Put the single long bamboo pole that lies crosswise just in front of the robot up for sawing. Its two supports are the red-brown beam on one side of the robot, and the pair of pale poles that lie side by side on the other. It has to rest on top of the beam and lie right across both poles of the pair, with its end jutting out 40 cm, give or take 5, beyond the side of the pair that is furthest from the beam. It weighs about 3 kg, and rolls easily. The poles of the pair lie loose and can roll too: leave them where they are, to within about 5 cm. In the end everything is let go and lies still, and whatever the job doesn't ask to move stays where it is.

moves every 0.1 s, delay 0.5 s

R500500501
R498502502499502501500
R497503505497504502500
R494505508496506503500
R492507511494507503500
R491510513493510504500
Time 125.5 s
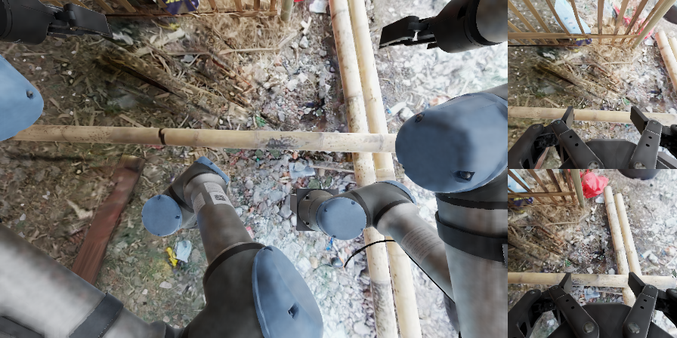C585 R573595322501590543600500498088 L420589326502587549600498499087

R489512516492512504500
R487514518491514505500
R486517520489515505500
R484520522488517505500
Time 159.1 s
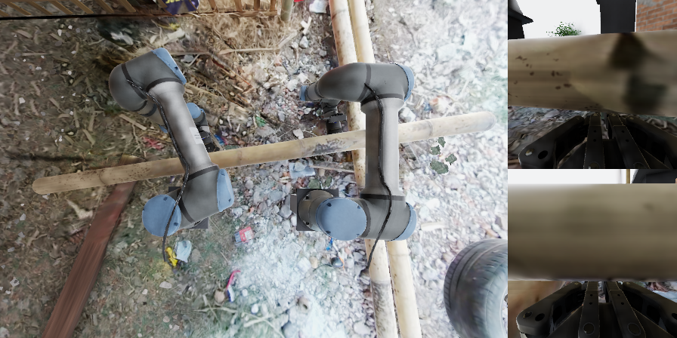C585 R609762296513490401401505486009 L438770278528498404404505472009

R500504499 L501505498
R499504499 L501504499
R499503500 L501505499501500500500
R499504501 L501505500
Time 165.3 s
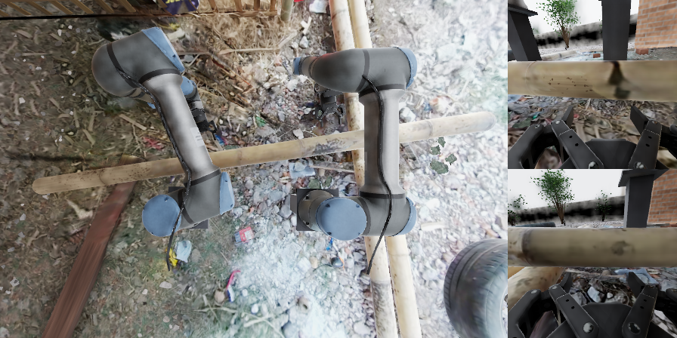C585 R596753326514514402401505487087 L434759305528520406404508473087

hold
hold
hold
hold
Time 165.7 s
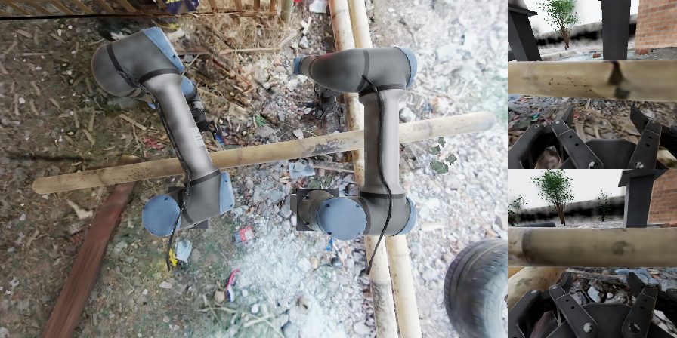C585 R596753326514514402401505487087 L434759305528520406404508473087

done
